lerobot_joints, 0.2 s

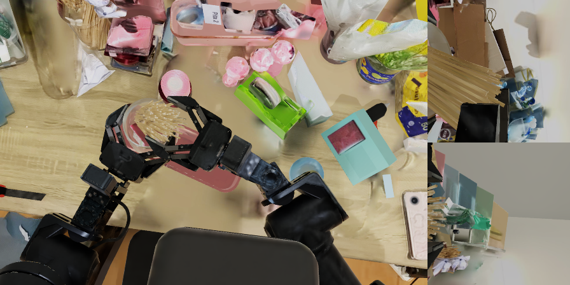R joints 7 -15 38 -120 -3 12 28, 322 136 303, 36 93 1, 93 -35 6, 70. L joints 41 24 -9 -120 11 -15 -2, 340 160 229, 93 -37 0, -37 -93 0, 94. Camera 149 20 1160, 17 2 -99, 14 -99 0
{"right_j1.pos": 7.3, "right_j2.pos": -15.1, "right_j3.pos": 37.9, "right_j4.pos": -120.3, "right_j5.pos": -3.5, "right_j6.pos": 11.5, "right_j7.pos": 27.9, "right_grip.pos": 65, "left_j1.pos": 41.0, "left_j2.pos": 23.7, "left_j3.pos": -9.3, "left_j4.pos": -120.0, "left_j5.pos": 10.7, "left_j6.pos": -15.5, "left_j7.pos": -2.1, "left_grip.pos": 89}

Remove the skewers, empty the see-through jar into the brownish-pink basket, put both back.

{"right_j1.pos": 7.5, "right_j2.pos": -15.6, "right_j3.pos": 37.8, "right_j4.pos": -121.9, "right_j5.pos": -3.5, "right_j6.pos": 13.0, "right_j7.pos": 27.7, "right_grip.pos": 40, "left_j1.pos": 41.0, "left_j2.pos": 23.6, "left_j3.pos": -9.3, "left_j4.pos": -120.0, "left_j5.pos": 10.7, "left_j6.pos": -15.5, "left_j7.pos": -2.2, "left_grip.pos": 65}
